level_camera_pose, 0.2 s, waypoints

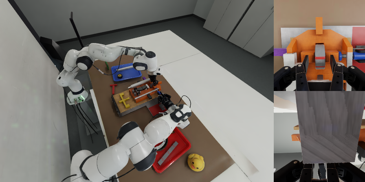R 205 818 603, -47 -1 88, -88 -1 -47, 21. L 154 785 698, 18 98 10, 45 1 -89, 50. Camera 951, 0 79 61, 100 0 0
R551704401453499588412499453021 L538696424518598510545501411050

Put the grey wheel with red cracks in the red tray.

R551704401453500588412499453000 L538697423518598511546501411050
